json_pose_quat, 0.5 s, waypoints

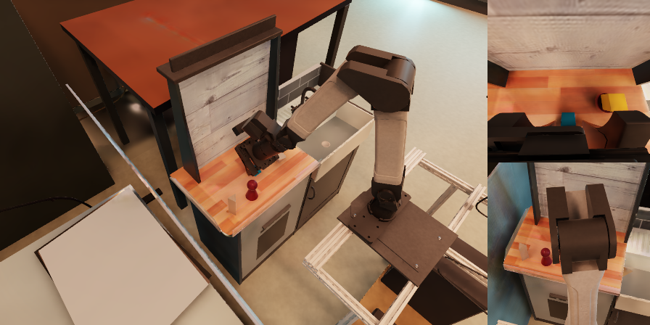R 354 111 14, 58 0 -81, 0 -100 0, 55. Camera -52 532 735, 48 -43 -76, -67 -74 0
{"arm": {"position": [0.354, 0.111, 0.014], "rotation": [0.001, -0.952, 0.003, -0.307], "gripper": 0.055}}

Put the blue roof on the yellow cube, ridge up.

{"arm": {"position": [0.358, 0.113, 0.016], "rotation": [0.003, -0.951, 0.001, -0.309], "gripper": 0.013}}
